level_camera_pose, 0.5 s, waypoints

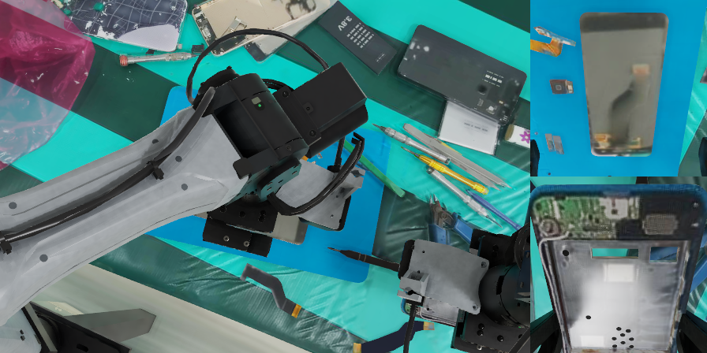R 234 667 1, -1 100 -2, 26 2 97, 73. L -4 667 119, 0 100 1, -25 1 -97, 98. Camera 750, 1 98 19, 100 -1 0
R558667250499600498526502597073 L499667280500600501475501403098

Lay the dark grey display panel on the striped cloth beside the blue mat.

R559667250501600499526501597069 L498667279498600500475500403098
